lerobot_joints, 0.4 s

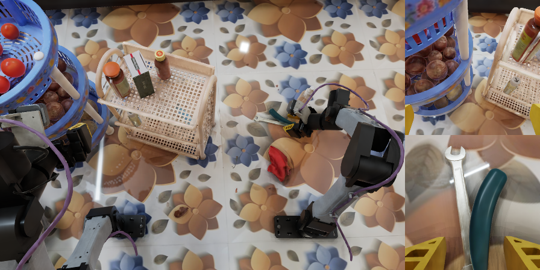R joints -15 112 61 -31 -45 -78, 363 -287 23, 27 66 -70, 92 -40 -2, 45. L joints 8 54 102 -82 1 -1, 179 333 424, 83 10 -56, 13 -99 2, 93. Camera -26 23 987, 33 0 -94, 0 -100 0
{"right_j1.pos": -14.7, "right_j2.pos": 112.0, "right_j3.pos": 60.9, "right_j4.pos": -31.3, "right_j5.pos": -44.5, "right_j6.pos": -78.1, "right_grip.pos": 49, "left_j1.pos": 7.9, "left_j2.pos": 53.8, "left_j3.pos": 102.0, "left_j4.pos": -82.1, "left_j5.pos": 0.8, "left_j6.pos": -0.7, "left_grip.pos": 100}

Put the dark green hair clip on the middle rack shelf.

{"right_j1.pos": -14.7, "right_j2.pos": 112.2, "right_j3.pos": 60.8, "right_j4.pos": -30.4, "right_j5.pos": -44.0, "right_j6.pos": -77.4, "right_grip.pos": 49, "left_j1.pos": 7.9, "left_j2.pos": 53.8, "left_j3.pos": 102.0, "left_j4.pos": -82.1, "left_j5.pos": 0.8, "left_j6.pos": -0.7, "left_grip.pos": 100}
